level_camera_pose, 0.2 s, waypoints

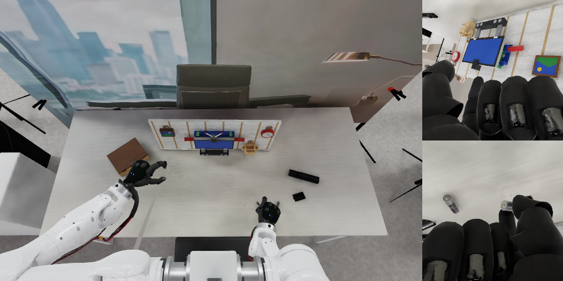R 209 1193 265, -40 77 49, -76 1 -65, 6, tips -10 -140 187, -3 -150 184, -19 -118 105, -9 -115 98, 5 -116 88. L -205 954 342, 86 52 5, 3 -15 99, 32, tips -22 135 201, -15 169 194, -13 122 113, 1 121 103, 13 122 91. Camera 1233, -1 89 45, 100 2 0
R552798316460577549424501435006t500500500i500500500m500500500r500500500l500500500 L449738336586552505503485599032t500500500i500500500m500500500r500500500l500500500

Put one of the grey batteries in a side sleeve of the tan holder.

R551792317461578548428508431000 L449738335586551506502485599033t501501500i500499500
